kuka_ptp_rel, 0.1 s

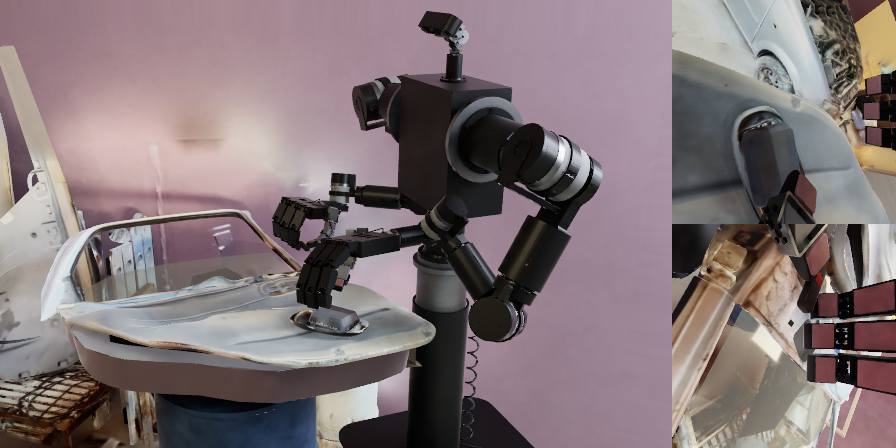R joints 81 -100 -53 -103 -75 -81 75, 350 -280 180, 5 95 -32, 100 -5 1, 22, tips -23 92 160, -35 120 149, -40 133 119, -38 152 94. L joints 61 89 143 116 65 -87 140, 433 267 282, 78 -44 -44, -45 -89 10, 103, tips -29 -95 162, 24 -206 205, 17 -229 179, 17 -247 147. Camera 949 1674 999, -32 -88 -34, -94 34 0

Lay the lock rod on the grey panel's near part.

R: PTP_REL {A1 0.20, A2 -0.31, A3 -0.80, A4 0.02, A5 -0.45, A6 0.73, A7 -0.14}
R: GRIP(20.9)
L: GRIP(103.4)
